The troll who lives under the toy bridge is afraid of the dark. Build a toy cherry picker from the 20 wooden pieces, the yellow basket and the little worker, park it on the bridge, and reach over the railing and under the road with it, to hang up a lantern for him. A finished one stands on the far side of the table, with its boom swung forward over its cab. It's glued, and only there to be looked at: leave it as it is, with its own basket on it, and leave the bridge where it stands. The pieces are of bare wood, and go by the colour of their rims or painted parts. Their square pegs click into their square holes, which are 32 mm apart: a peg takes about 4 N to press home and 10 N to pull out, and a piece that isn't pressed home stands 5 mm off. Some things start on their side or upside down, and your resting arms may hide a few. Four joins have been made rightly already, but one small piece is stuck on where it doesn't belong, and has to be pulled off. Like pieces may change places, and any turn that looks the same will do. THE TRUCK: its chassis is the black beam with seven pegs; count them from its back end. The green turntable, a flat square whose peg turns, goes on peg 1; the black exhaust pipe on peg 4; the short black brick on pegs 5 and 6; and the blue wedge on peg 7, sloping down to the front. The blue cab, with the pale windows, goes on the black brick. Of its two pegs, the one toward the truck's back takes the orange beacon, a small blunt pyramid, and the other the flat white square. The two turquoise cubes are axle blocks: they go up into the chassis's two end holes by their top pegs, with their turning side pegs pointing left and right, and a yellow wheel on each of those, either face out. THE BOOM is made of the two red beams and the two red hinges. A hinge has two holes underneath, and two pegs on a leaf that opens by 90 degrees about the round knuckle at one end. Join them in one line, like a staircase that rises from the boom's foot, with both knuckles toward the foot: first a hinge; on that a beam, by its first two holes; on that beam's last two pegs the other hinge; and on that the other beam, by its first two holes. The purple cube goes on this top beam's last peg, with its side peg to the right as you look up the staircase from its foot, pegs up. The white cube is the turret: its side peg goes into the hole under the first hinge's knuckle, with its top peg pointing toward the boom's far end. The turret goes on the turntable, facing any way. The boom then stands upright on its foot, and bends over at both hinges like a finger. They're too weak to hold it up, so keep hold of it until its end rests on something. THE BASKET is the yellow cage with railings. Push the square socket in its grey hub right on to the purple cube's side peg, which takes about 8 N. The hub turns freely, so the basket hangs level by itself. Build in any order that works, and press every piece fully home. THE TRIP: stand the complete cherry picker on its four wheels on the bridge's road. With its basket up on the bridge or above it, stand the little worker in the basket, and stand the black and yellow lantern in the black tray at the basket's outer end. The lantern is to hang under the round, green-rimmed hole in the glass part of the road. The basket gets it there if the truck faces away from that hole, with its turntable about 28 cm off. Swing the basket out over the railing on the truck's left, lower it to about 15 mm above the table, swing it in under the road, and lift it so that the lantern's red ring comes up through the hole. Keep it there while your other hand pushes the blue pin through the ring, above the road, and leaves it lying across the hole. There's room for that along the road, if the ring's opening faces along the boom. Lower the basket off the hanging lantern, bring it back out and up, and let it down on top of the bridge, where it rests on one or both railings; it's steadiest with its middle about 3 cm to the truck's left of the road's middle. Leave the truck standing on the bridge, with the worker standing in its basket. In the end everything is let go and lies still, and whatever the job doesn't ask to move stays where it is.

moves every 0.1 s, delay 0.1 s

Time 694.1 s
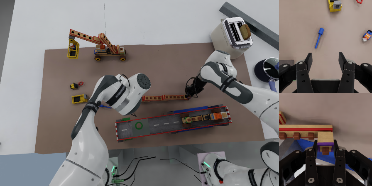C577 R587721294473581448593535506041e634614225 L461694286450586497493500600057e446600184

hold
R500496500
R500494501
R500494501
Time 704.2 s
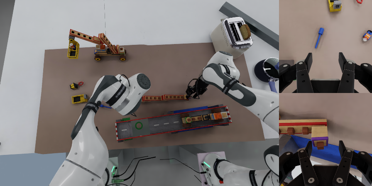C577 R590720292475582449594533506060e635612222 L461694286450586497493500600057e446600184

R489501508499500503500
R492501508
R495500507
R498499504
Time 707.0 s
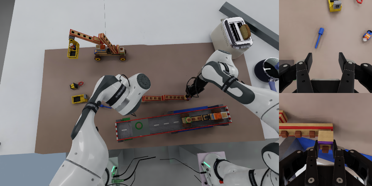C577 R587719294472581449593535506031e634613224 L461694286450586497493500600057e446600184

hold
R499503500
R498504500
R497507500
R496509500
R496511499
R495514498
R495516499
R495518500
R493519501
R492520502
R491521501
R490522500
R490522500
R491523500
R491523500
R491523500
R491522500
R491522500
R491522500
R491522500
R491522500
R491522500
R491522500
R491522500
R491523500
R491523500499501500490
R491524500
R490525500498502500490
R490525500
R490525500499502501490
R490526500499501500490
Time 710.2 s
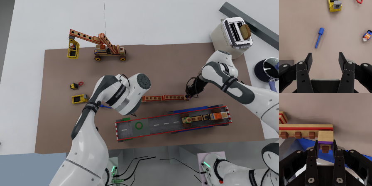C577 R587720294471581449593536505031e634613224 L461694286450586497493500600057e446600184

R490526500500500498490
R490527500499499498490
R489527499498498499490
R489527500499499499490
R489527500499500500490
R489527500
R489527500
R489527500
R489527499
R489527499
R489527499
R489527499
R489527499
R489527499
R489527499
R489528499
R488530499
R488531499498499501490
R487533499
R486534499497500500490
R486535499497501499490
R487534499498500499490
R486534499499499498490
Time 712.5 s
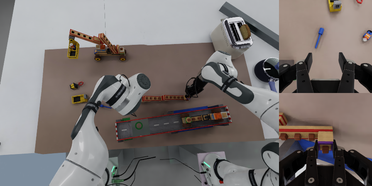C577 R587721294471581449593536505031e634613224 L461694286450586497493500600057e446600184

R486535499499499499490
R486535499499499500490
R486535498
R486535498498500500490
R486535498
R486535498
R486535498
R486535498
R486535498
R486535498
R486535498
R486535498
R486535498
R486535498
R489526499
R493517499499500500490
R496510499
R498504499
R499501500500500500490
R500498500
R500498500500500500524
R500498500500500500524
R500498500500500500524
R500498500500500500519
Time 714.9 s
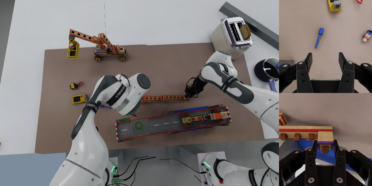C577 R587721294471581449593536505037e634613224 L461694286450586497493500600057e446600184

R500498501500500500505
R500498501
R500498501
hold
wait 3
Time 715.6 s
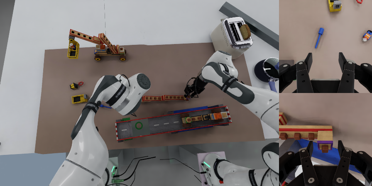C577 R587720294471581449593536505056e634613224 L461694286450586497493500600057e446600184

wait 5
R502496500
R503491500
R507480501
R510470502
R514461509
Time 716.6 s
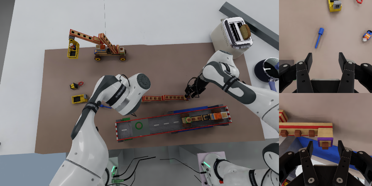C577 R588719293471581449593537505056e635613223 L461694286450586497493500600057e446600184

R518455514
R525454527
R531455537
R536458546501499498500
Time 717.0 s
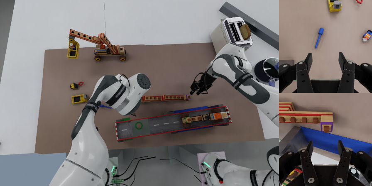C577 R593704297470580449592538505056e637611221 L461694286450586497493500600057e446600184

R538461552500498497500
R537467555499498498500
R535471557499498498500
R527481550499498498500
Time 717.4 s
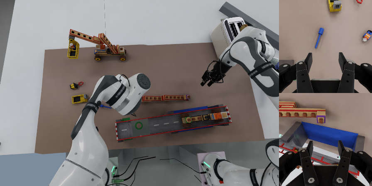C577 R604688307470581450593537505056e640615226 L461694286450586497493500600057e446600184

R521489542499498498500
R511499530499498497500
R504505520500499497500
R501507514500499497500
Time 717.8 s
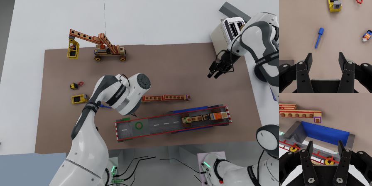C577 R611682317470580449592538506056e642624236 L461694286450586497493500600057e446600184

R499507509500500496500
R499506506500500496500
R498506506500500496500
R497506505500500497500
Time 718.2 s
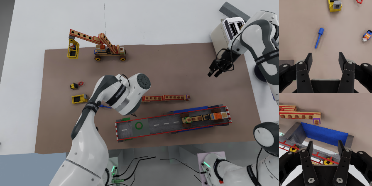C577 R612682318470581449592538506056e642626238 L461694286450586497493500600057e446600184

R498506504
R499504503
R501502501
R502499500
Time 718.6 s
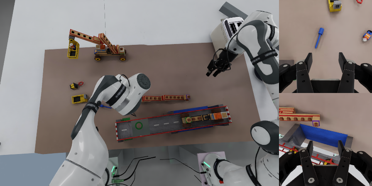C577 R610684320473581449593536506056e641628239 L461694286450586497493500600057e446600184

R502498499
R501498499
R500499499
R500499498
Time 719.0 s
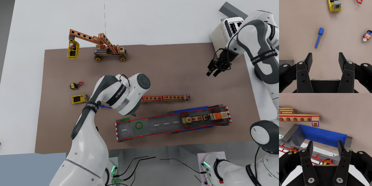C577 R611684320473581449593535506056e641628240 L461694286450586497493500600057e446600184

R500499498
R500499498
R499499498
R500499498
R500499498
R500499498
R500499498
R500499498
R500499498
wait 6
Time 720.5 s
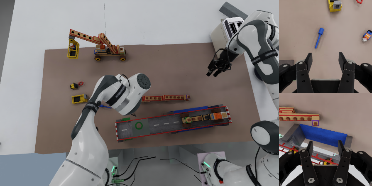C577 R611684319473581449593535506056e641628239 L461694286450586497493500600057e446600184

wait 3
L508501501
L516503501
L530506502
L541509503
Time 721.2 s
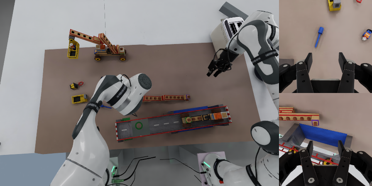C577 R611684319473581448593535506056e641628239 L463694286450586497494500600057e447601185

R498500501 L547510503
R498500501 L551512503
L553512503
L555512502499499497500
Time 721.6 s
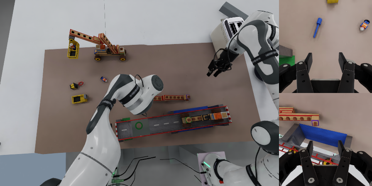C577 R611684319473581449593535506056e641628239 L475696288448585499496498600057e452603189

L543510500498498497500
L543509500498498497500
L545509499498498496500
L550510500498498496500
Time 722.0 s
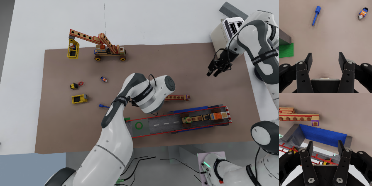C577 R611684319473581449593535506056e641628239 L487699289447585500497498600057e459606194

L542508499498498497500
L541508499498498497500
L538508499498498497500
L536507498498497497500
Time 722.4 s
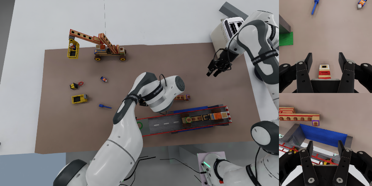C577 R611684319472581449593536506056e641628239 L497701290447585501497498600057e463609198

L533506498498497497500
L530505497498497497500
L524504497498498496500
L521503496498498496500
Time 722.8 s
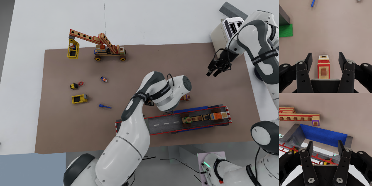C577 R611684319472581449593536506056e641628239 L505703291447585500497498600057e468613201

L518502496498498496500
L518502495498498497500
L518502494498498497500
L519503494498498497500
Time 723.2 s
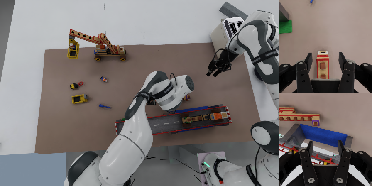C577 R611684319472581449593536506056e641628239 L509704291448585501498498600057e470615202

L517503494498497497500
L514502494498497497500
L511501495498497497500
L509501494498498496500
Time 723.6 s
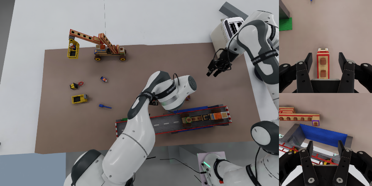C577 R611684319472581449593536506056e641628239 L512704291447585500498498600057e472616203

L509501494498498496500
L506500495499498497500
L503499497
hold
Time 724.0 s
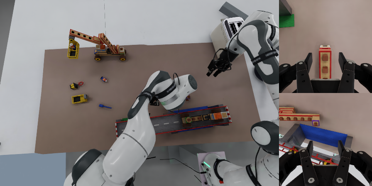C577 R611684319472581449593536506056e641628239 L514705290450586498496500600057e472616203

hold
hold
hold
L499505500
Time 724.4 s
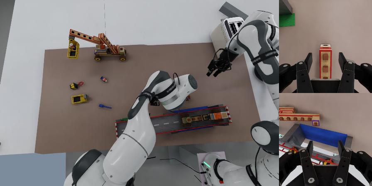C577 R611684319472581449593536506056e641628239 L514704290450587498495500600057e472616203

L500510499
L500520499
L500529500
L500527501
L500528501
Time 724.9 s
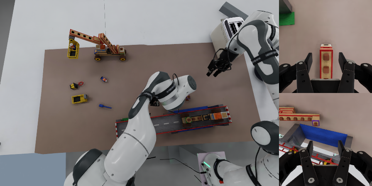C577 R611684319472581449593536506056e641628239 L514707290450586497495500600057e473617204

L500525501
L500523501
L500518501
L500516501
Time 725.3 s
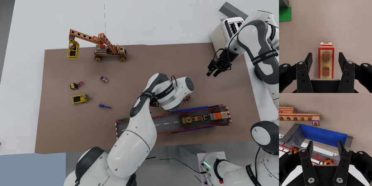C577 R611684319472581449593536506056e641628239 L514714290449586497494500600057e474618205

L500515501
L500515500
L500516500
L500515500
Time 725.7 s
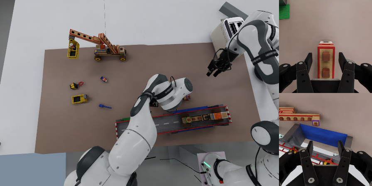C577 R611684319472581449593536506056e641628239 L514717290450586497494500600057e474619206

L500514501
L500513501
L501510501
L501508501
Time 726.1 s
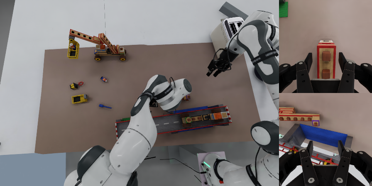C577 R611684319472581449593536506056e641628239 L514720290449586497494500600057e475619206

L501507501
L501506501
L500506501
L500505500
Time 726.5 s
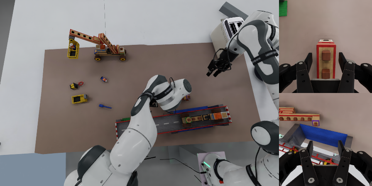C577 R611684319472581449593536506056e641628239 L514720290450586497495500600057e475620206

L499504500
hold
hold
hold
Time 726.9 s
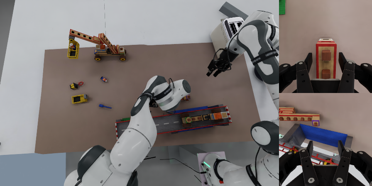C577 R611684319472581449593536506056e641628239 L514722290450587498495500600057e475620206

hold
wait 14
L500498500500501500460
L500498500500501501460
L500499500499501501460
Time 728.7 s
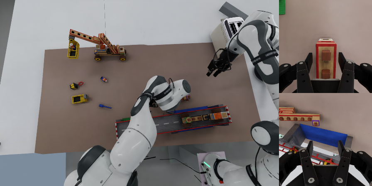C577 R611684319472581449593536506056e641628239 L514722290450587498495500600047e475620206

L499499500499501501461
L499500500499501501468
L499500500499501501468
L499500500499501501468
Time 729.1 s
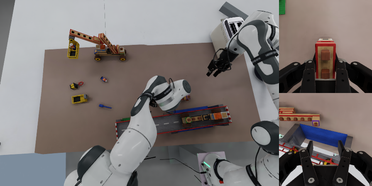C577 R611684319472581449593536506056e641628239 L514722290450587498495500600032e475619206

hold
hold
hold
hold
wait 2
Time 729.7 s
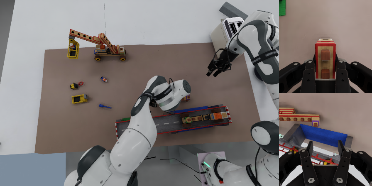C577 R611684319472581449593536506056e641628239 L514721290450586498496500600032e475620206

hold
hold
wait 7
L501495501
L501489500
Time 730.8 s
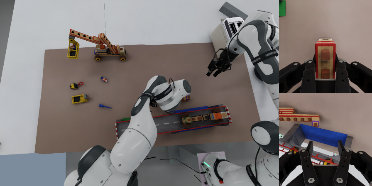C577 R611684319472581449593536506056e641628239 L514721290450586498496500600032e475620206

L502475499501499497490
L504463497501499494490
L510454491501499488490
L513447483501499482490
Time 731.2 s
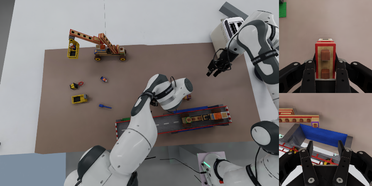C577 R611684319472581449593536506056e641628239 L515717291450587499496499600032e474619205

L518445475501499475490
L520446470501499471490
L519450468501498468490
L517453466501498467490
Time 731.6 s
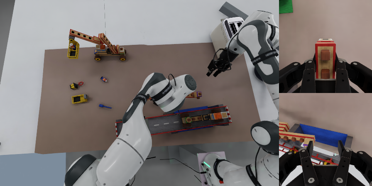C577 R611684319472581449593536506056e641628239 L522701289468595501496498600032e468612199

L517455467501498467490
L517456467501498467490
L518455467502498468490
L519455468502497468490
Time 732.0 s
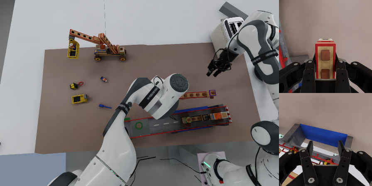C577 R611684319472581449593536506056e641628239 L529687283496600502496498600032e457604189

L519454469502497468490
L518454470502497468490
L517458471503497468490
L516462472503496468490
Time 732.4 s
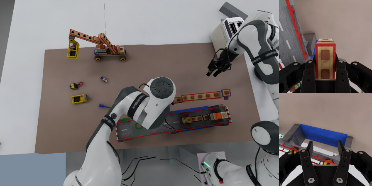C577 R611684319472581449593536506056e641628239 L536676277521598503495498600032e449600180

L515469472503496468490
L514473473502495468490
L513476473502495468490
L513476473502495469490
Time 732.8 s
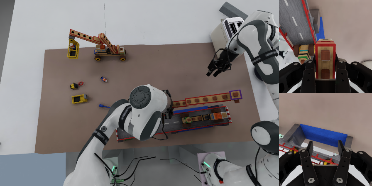C577 R611684319472581449593536506056e641628239 L545665271552586504495498600032e441598171

L512476473502495469490
L511476474502495469490
L510479475502494469490
L508482476502494470490
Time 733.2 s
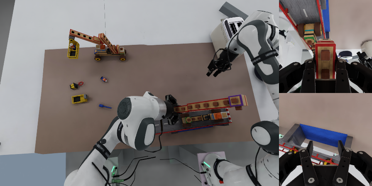C577 R611684319472581449593536506056e641628239 L554659264575566505495498600032e436598166

L507488476501494471490
L506493477500494471490
L505498478500494472490
L503503480500493473490
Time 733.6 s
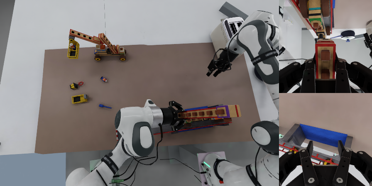C577 R611684319472581449593536506056e641628239 L562656258591541507494497600032e433598165

L500506484499493477490
L498509486498495481490
L493511493497496487490
L491513499497496492490
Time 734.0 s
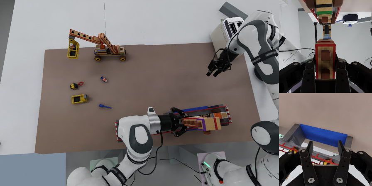C577 R611684319472581449593536506056e641628239 L566658252598520508492496600032e433598166

L490513503496495496490
L491512504496495497490
L491512503496495497490
L491513503496495497490
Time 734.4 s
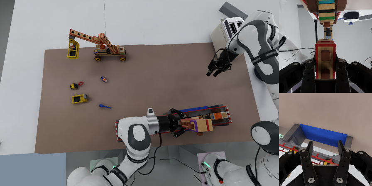C577 R611684319472581449593536506056e641628239 L565661251598517508492497600032e434598167

L491512503496495498490
L491511503496495498490
L491509504497495498490
L491507503497495498490
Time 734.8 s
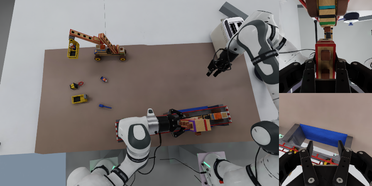C577 R611684319472581449593536506056e641628239 L566663251598517509492497600032e434598168

L491506503496495498490
L491505503496496498490
L490505503496496498490
L490505503496495498490
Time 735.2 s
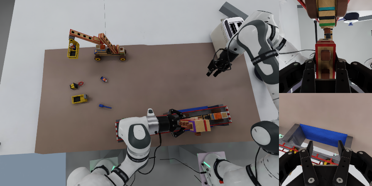C577 R611684319472581449593536506056e641628239 L566664251598517509492497600032e435598168

L491504502497496498490
L494501500498497498490
L496498499
L497496498
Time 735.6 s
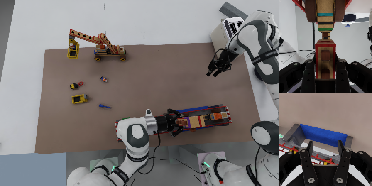C577 R611684319472581449593536506056e641628239 L564666253598516512488500599032e435598168

L498495498
L498496497
L498496497
L498496497
L498497498
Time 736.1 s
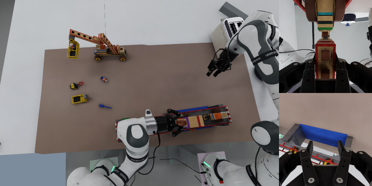C577 R611684319472581449593536506056e641628239 L564665252598515512488500599032e434598168

L499499499
hold
hold
hold
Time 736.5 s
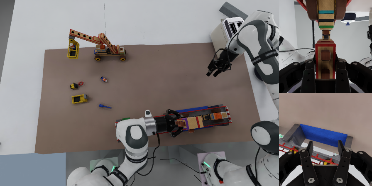C577 R611684319472581449593536506056e641628239 L563664252598514512488500599032e433598167

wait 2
L500501501
L500501502499499501490
L500504502
L500507502
L500507502
L500506502
L501505502
L501504502
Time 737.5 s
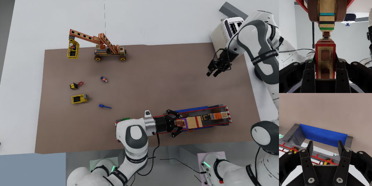C577 R611684319472581449593536506056e641628239 L563665252598515512487501599032e433598167

L501503502
L501503502
L501503502
L501503502
L501503502
L502503502
L502502501
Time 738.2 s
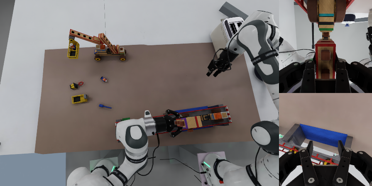C577 R611684319472581449593536506056e641628239 L563666252598515513487501599032e433598167

L502502501
L502502501
L502502501
L502501501
L502500501
L502499501
L501498501
